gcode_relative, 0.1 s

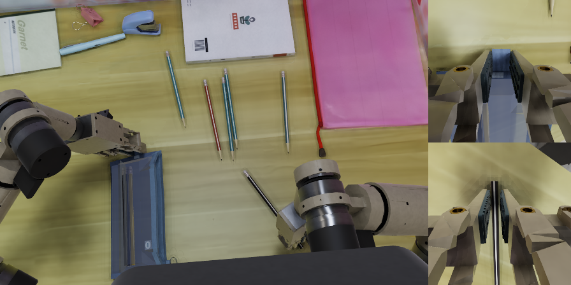R 214 -139 18, -12 -7 -99, -49 87 0, 10. L 408 155 43, 10 -40 -91, 0 -92 40, 16. Camera 99 27 901, 34 -3 -94, -8 -100 0

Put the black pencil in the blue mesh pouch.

T1 G91 G1 X0.3 Y0.0 Z0.1 A0.0 B0.0 C0.0 S0.0
T2 G91 G1 X0.0 Y0.0 Z0.0 A0.0 B0.0 C0.0 S0.0
